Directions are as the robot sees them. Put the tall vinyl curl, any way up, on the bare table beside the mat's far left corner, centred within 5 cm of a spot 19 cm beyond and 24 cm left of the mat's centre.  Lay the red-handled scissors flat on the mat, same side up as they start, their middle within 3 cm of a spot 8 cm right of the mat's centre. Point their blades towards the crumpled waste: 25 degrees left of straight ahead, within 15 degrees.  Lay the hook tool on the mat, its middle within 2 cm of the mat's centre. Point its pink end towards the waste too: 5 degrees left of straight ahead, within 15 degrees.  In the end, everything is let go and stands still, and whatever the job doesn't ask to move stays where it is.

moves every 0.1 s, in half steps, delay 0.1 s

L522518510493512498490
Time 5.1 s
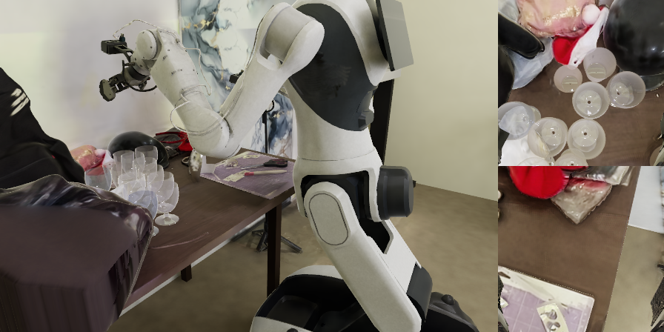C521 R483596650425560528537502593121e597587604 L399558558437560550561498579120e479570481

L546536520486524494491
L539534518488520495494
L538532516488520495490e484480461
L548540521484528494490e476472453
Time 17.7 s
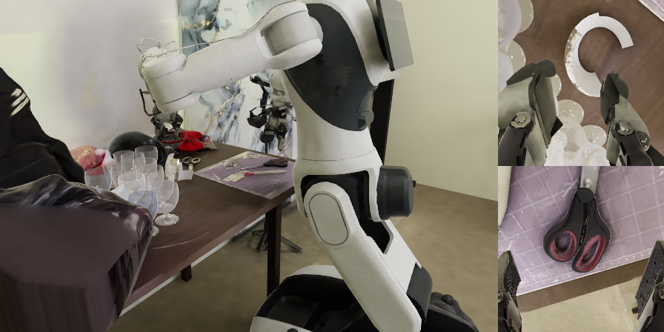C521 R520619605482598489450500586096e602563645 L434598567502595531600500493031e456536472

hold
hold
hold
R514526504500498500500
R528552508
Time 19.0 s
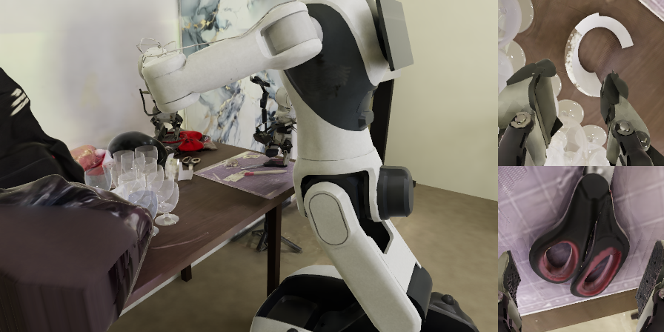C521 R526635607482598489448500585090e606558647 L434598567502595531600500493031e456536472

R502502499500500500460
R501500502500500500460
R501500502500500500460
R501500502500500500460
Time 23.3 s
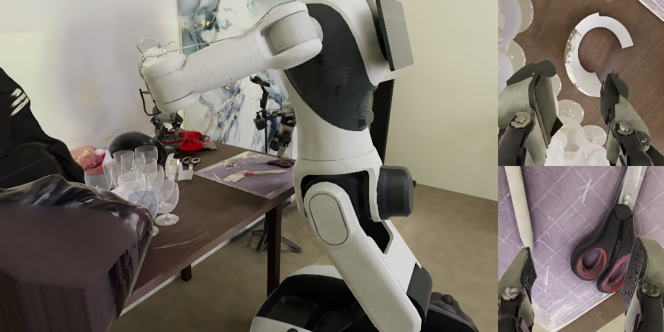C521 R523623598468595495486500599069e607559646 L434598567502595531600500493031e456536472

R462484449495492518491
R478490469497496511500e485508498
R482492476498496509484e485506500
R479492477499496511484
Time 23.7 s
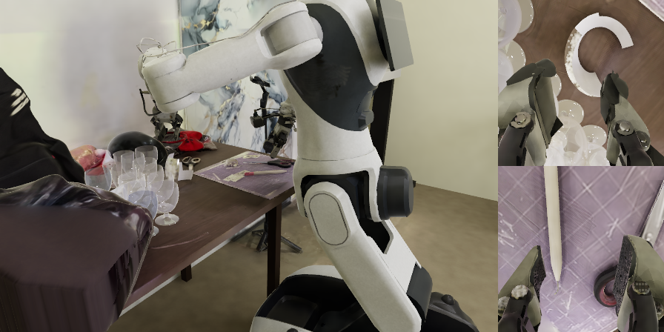C521 R517621590458591492482501598054e605563644 L434598567502595531600500493031e456536472

R480492475498496509491
R485494479498496507500
R487494483500496506500
R488496487499498504500
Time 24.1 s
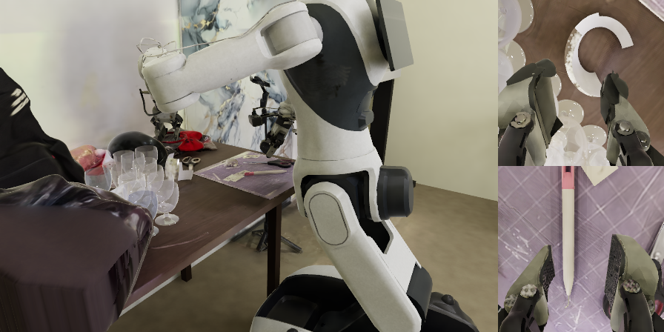C521 R513619586453588490480500598042e603565642 L434598567502595531600500493031e456536472

R490498486499498504500
R490498488
R492496488499498504500
R491496490
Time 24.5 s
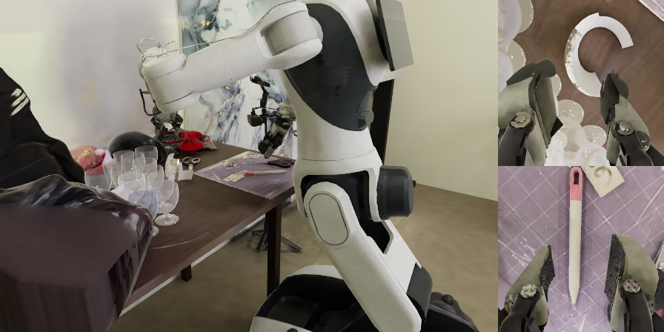C521 R511619584451586489479500598042e602567641 L434598567502595531600500493031e456536472

R496498495
hold
hold
hold
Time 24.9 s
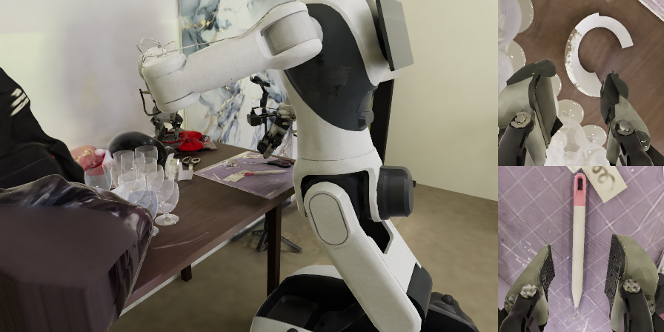C521 R511619583450586489478500598042e602567641 L434598567502595531600500493031e456536472

R506528498
R511558497
R518564497
R514548498
R508540498
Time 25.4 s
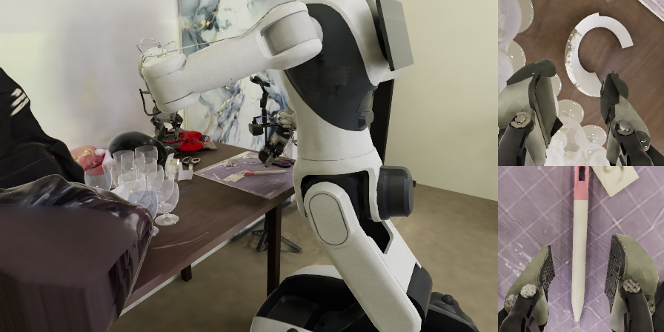C521 R512628582450586489478500598042e604568639 L434598567502595531600500493031e456536472

R503534497
R501528498
R499514498500500500460
R502506499500500500460
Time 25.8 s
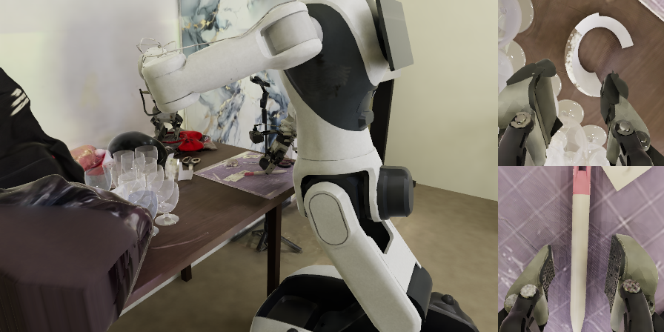C521 R513634582450586489478500598035e604568638 L434598567502595531600500493031e456536472

R501502498498500501473
R502502499500500500489
R502502499500500500489
R502502499500500500489
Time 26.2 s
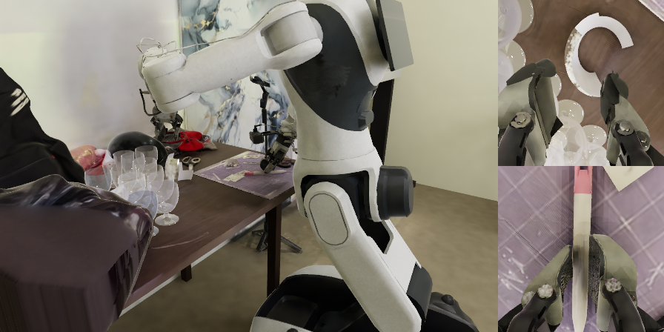C521 R513634582449585489478500598011e605568638 L434598567502595531600500493031e456536472

R502476499
R502450499
R494456500
R492480502
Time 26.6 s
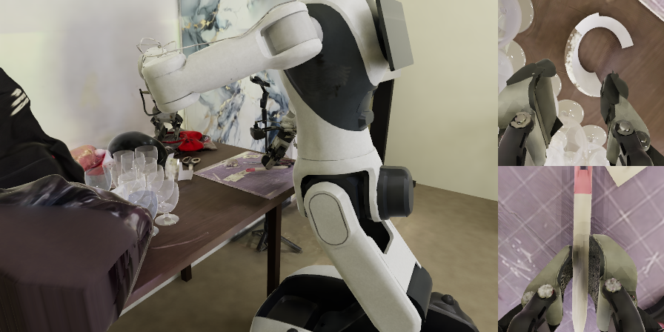C521 R514629582450586489478500598011e605568639 L434598567502595531600500493031e456536472

R497496503
R496496501
R496496499
R496496499
R498496499
hold
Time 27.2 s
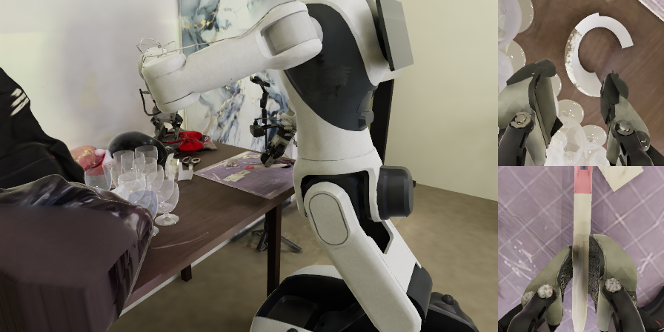C521 R513628582450586489478500598011e604568639 L434598567502595531600500493031e456536472

hold
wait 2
R492500509500516500490
R484502515500532500490
R483504513499538498490
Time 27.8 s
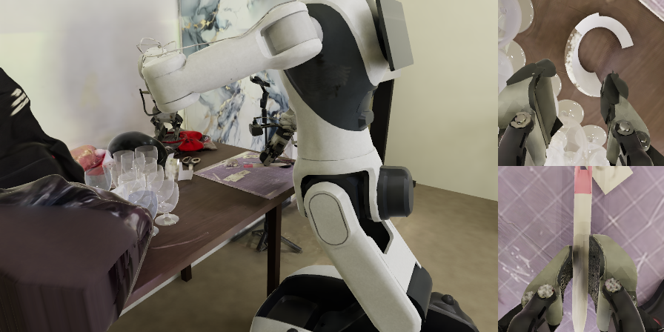C521 R512627584448585493487500599011e604569638 L434598567502595531600500493031e456536472

R483506513499538498490
R483506513500536500490e501538448
R484506515500536500490e506540436
R487510512498540499490
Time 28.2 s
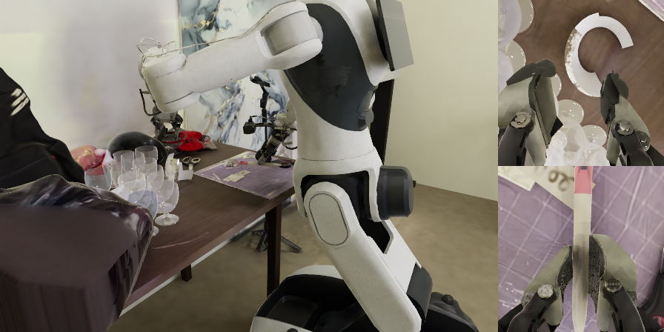C521 R507628588449585510518499598011e602576629 L434598567502595531600500493031e456536472

R485510513498538499490
R492508507498520499490e505524448
R496512501500508500490e520516448
R506522498499506498490
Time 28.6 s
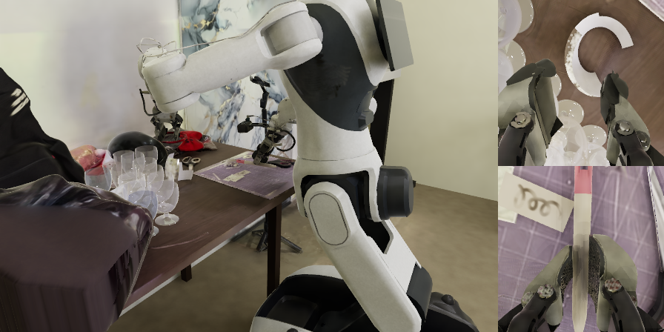C521 R504629590451585518534500594011e602581620 L434598567502595531600500493031e456536472

R504522499
R501518502499502498490e519508459
R502516499e524510447
R506520498498506499490
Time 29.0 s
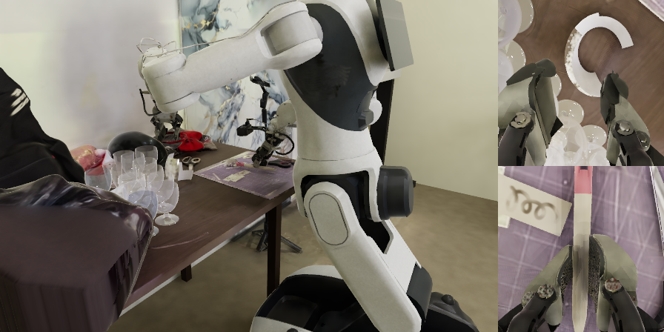C521 R504632590451585519536500593011e605583613 L434598567502595531600500493031e456536472

R504518501
R504512499e510504472
R502506499e509502474
R503504497
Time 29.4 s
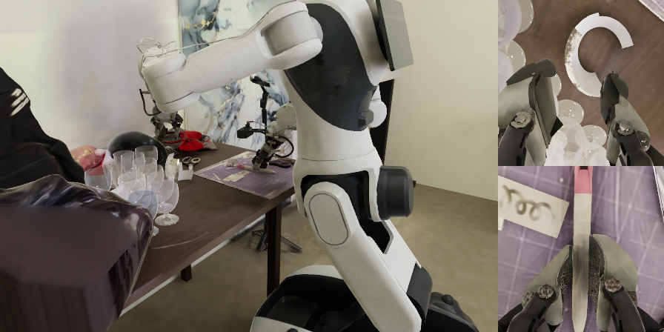C521 R504634590452585520538500592011e607584607 L434598567502595531600500493031e456536472

hold
R504502499
R504504499
hold
R502502499499500498517
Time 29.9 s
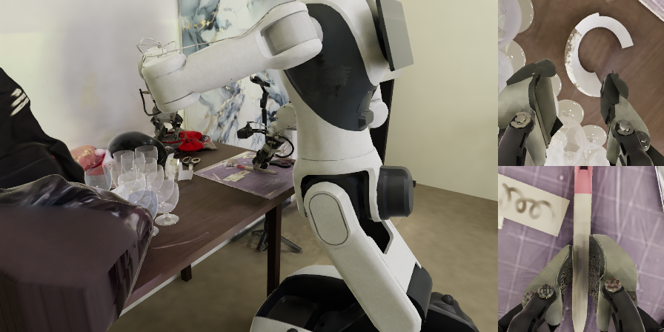C521 R504634590452585520538500592011e608584606 L434598567502595531600500493031e456536472

R502502499499500498517
R500500500500500500514
hold
hold
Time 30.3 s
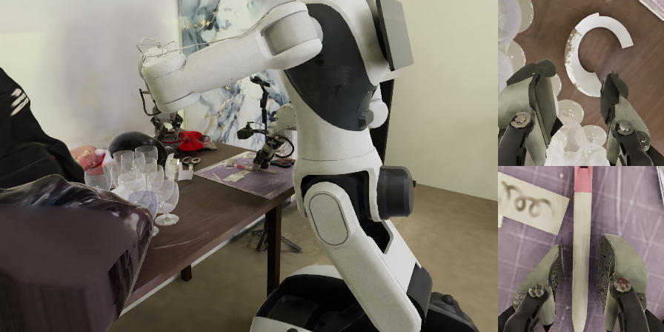C521 R505634590452586520538500592027e607584606 L434598567502595531600500493031e456536472

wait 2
R499466502
R500430506
R488420531501494504534e500502494
R486432550501488502534e503498503
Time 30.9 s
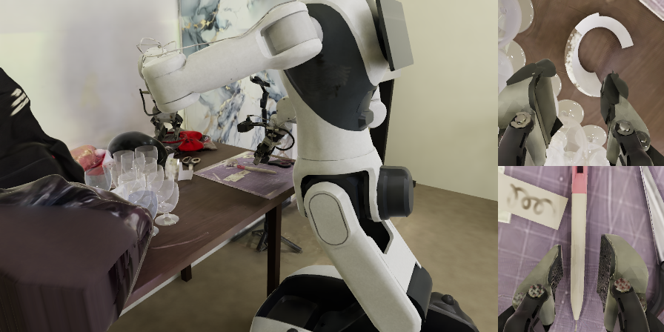C521 R505626592453586519537500593034e607584608 L434598567502595531600500493031e456536472

R491444567498492501540
R487446575501490502539
R490466549503494503528
R494486521503500503511
